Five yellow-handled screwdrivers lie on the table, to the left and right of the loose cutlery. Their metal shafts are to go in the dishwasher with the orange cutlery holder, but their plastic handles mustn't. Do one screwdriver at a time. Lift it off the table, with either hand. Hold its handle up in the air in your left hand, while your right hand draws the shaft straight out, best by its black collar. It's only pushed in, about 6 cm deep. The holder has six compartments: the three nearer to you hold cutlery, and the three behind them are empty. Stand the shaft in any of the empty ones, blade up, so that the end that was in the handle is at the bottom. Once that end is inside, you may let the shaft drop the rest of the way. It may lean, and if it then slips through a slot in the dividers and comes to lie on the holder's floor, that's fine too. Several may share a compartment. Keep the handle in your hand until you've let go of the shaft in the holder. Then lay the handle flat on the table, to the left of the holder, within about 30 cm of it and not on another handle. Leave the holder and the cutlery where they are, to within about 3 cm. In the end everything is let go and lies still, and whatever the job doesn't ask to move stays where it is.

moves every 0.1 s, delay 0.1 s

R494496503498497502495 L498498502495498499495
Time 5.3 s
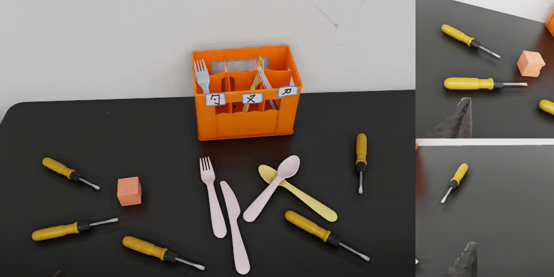C549 R586610291508537592600497492100 L438609291512532594597476496100

R487491505496494503495 L496497505491496498495
R475482512492488506491 L493494514483493495491
R466473519491484508493 L491492521478490493494
R457468527490482510491 L489492534475487491491
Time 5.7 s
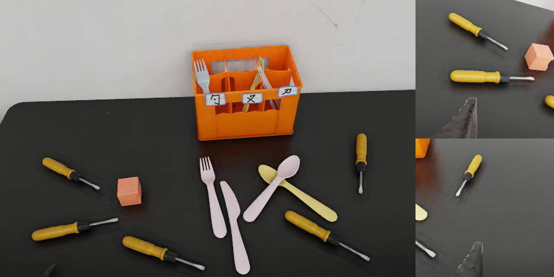C549 R581609292499545589600502500091 L436609293508545589597475503091

R453467532490482510494 L489495542474485491494
R447467538490483510492 L488502551473483491492
R443469541489483510494 L487507556473482493494
R440471543490485511492 L487511558474482494491
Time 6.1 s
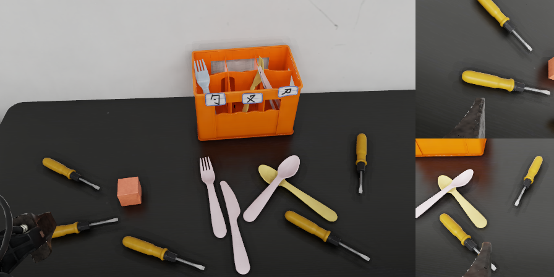C549 R565600302475557579597514520080 L433607308500569572591470528081

R438473543491486510494 L488515558476482494493
R435476542492487509491 L487517555478481496491
R435478541493487509494 L487518553479480497494
R435481540493488509492 L486518551480479498491
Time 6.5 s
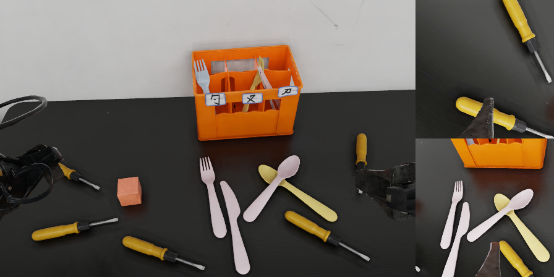C549 R542591319455562565589530533068 L429612330491588547579477557068

R434483538493488509494 L486519549481478499494
R437484535494489508491 L486521542482478500491
R441488532494489507494 L487522536483479501494
R450492526495491506500 L489521527486482502500
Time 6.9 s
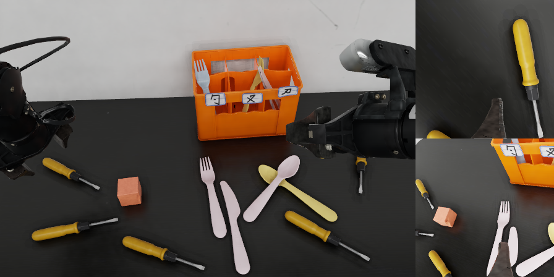C549 R522587332442561554582541540057 L425618347483595527563489577057

R458495522496492506500 L491519520488484502500
R469497515497494504500 L493515512491488502500
R477498510498495503500 L495511506493491502500
R486498505499496502500 L497507501495495501500
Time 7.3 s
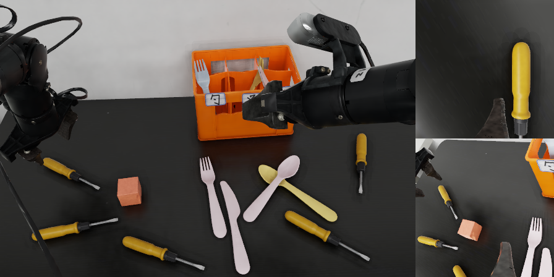C549 R512587338437560548577547543057 L423623354479597516552497585057

R492498501 L498504499496497501500
R495498500 L499503498
R497497500 L499502498
R497498500 L499503498
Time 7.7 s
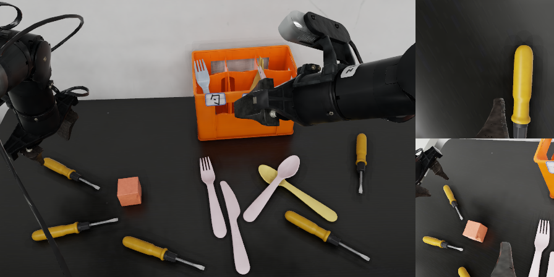C549 R510587339435560547576548544057 L423624354479597513550499587057

R497498500 L499502498
R497497500 L499503498
R497498500 L499503498
R497498500 L499502498
R497497500 L499502498
R497498500 L499502498
R497498500 L499502498
R497498500 L499503498
R497498500 L499502498
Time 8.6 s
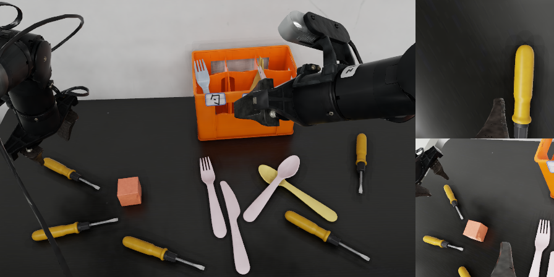C549 R510587339435560547576548544057 L423624354478597512549500587057

R497498500
R497498500
R498499500
hold
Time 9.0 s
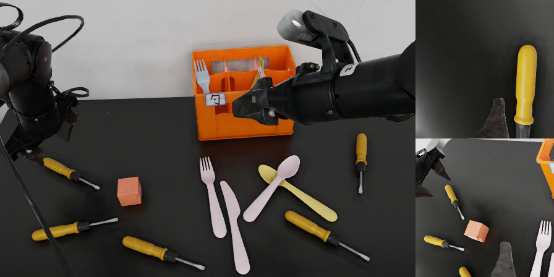C549 R509586339435560546575548545057 L422624354478597512549501587057

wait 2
L499510501500501500494
L497519502500501500494
L494530503500501500491
L492537505501501500494
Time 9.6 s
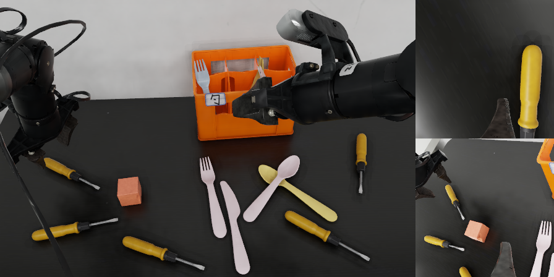C549 R509586339434560546575548545057 L422628353478597510550503587049

L492533505501500500494
L492526505
L492519504
L493515503
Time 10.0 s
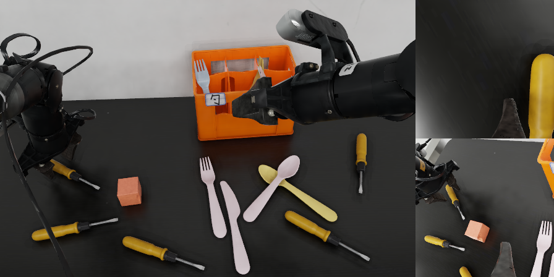C549 R509586339434560546575548545057 L421637355478597510550503586044

L494510502501500500460
L496506501501500500460
L496505499500500500473
L496505498500499500484
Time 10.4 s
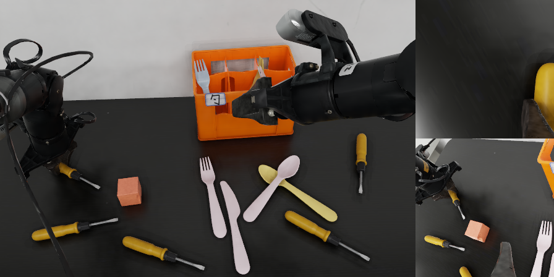C549 R509586339434560546575548545057 L420639356477597511550502586017

L497505498500499500484
L497505498500499500484
L496497497501497497490
L495488497502495495490
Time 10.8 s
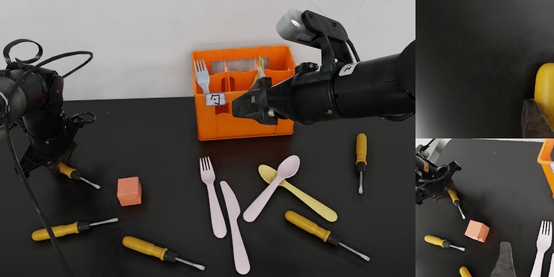C549 R509586339434560546575548545057 L420639356477597511550502587017

L502474493503489488490
L512460491505485482490
L537458490504483476490
L557462490503483472490
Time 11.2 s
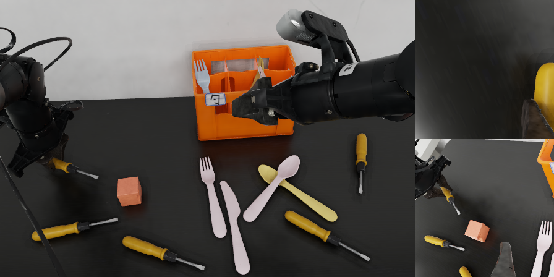C549 R509586339434560546575548545057 L422630353490599512537493593017

L571470488501482470490
L578474487499482469490
L579474484496479467490
L578472482494476466490
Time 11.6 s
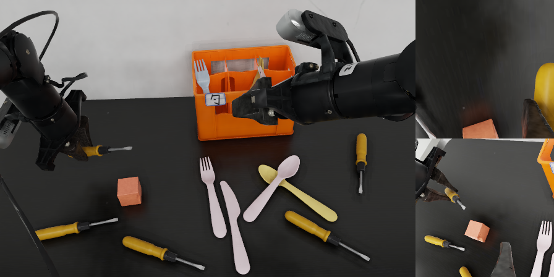C549 R509586339434560546575548545057 L445622349520597512512485598017

L578472481491476466490
L579472481489477466490
L578474482487478467490
L576475482486479467490
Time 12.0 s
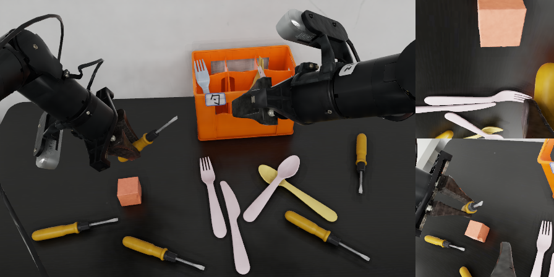C549 R509586339434560546575548545057 L471614343550586510483499599017

L568477486486480471490
L561479489487482474490
L549482493490484479490
L540484495491486483490
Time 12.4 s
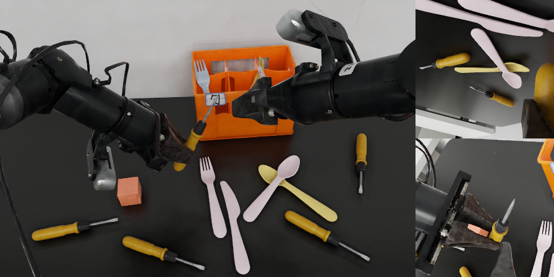C549 R509586339434560546575548545057 L490610338569572507469520593017

L528486497494489488490
L520488499496492491490
L511491500498495494490
L506493502499496496490
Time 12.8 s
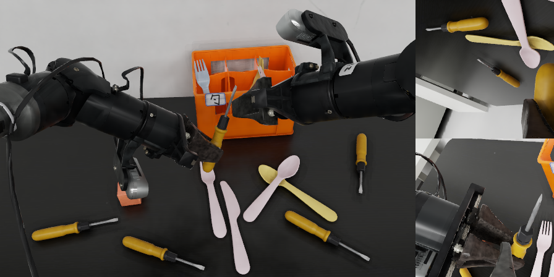C549 R509586339434560546575548545057 L499607336576565509463530588017

L503494502500497497490
L502495502500497498490
L501495502501497498490
L501495502501497498490
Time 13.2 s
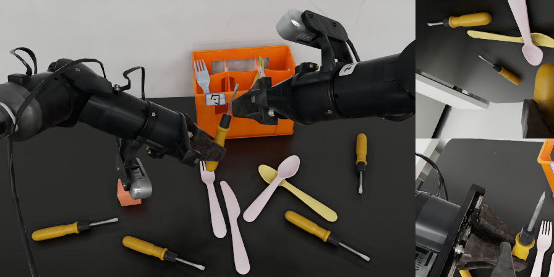C549 R509586339434560546575548545057 L499607336576564509463532587017

L501495502501498498490
L502494501501498498490
L502494501501498498490
L502494501501498498490
L501494502501498498490
L501494502501498498490
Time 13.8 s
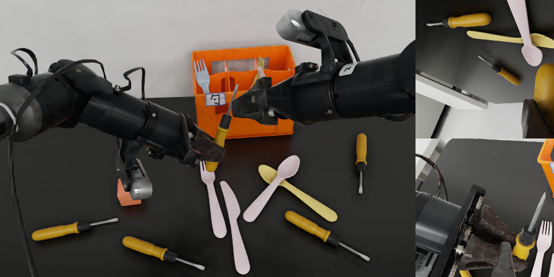C549 R509586339434560546575548545057 L499607336576564510462532587017

L501495501
L501496501
L501496502
L501497501
L501496501
L501497501
L501496501
L501496501
L501497501
L500497501
L501497501
L501496501
L500496502
R495504502500501500491 L500498501
R489509504500502501491 L500500500500500500490
R483514508501503501487
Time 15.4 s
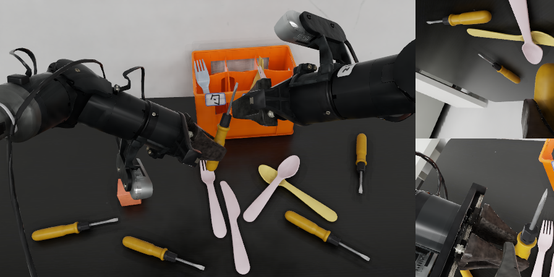C549 R507588338434560545575548545049 L500607336576564510462532587017

R481517513501504502491
R483515513501504502490
R486510513501503501494
R490506511
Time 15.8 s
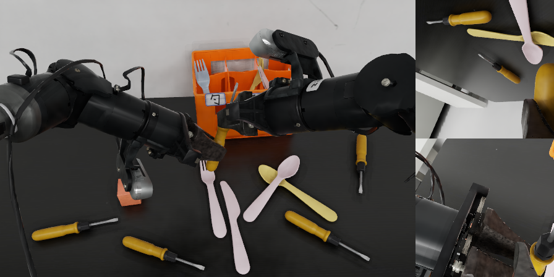C549 R501594341435560546576549543035 L500607336576564510462532587017

R493503510
R497501507
R499500505
R501498504501501501466
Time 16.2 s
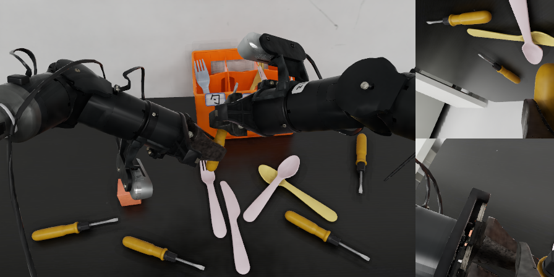C549 R499595343435560546576549543035 L500607336576564510462532587017

R501498504501501501466
R501498504502501501481
R501498503501501501486
R501498503501502501486
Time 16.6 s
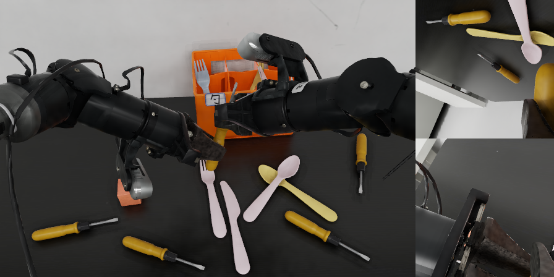C549 R499596343434559546575549544015 L499607336576564510462532587017

R501498502501502501486
R504490506
R507482510
R510471515
R513461520
